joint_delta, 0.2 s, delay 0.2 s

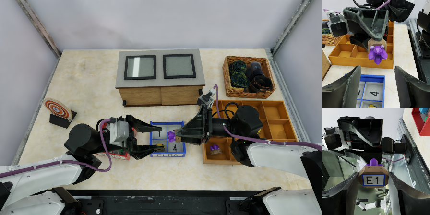R joints 21 85 21 64 -62 86, 204 -47 189, 12 99 1, 4 0 -100, 42. L joints -35 77 16 71 48 -4, 189 15 194, 11 -99 13, -99 -12 -5, 53. Camera -5 -5 709, 50 2 -87, 0 -100 -2

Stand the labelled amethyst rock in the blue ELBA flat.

R501501496519505504489 L501500498505500496501
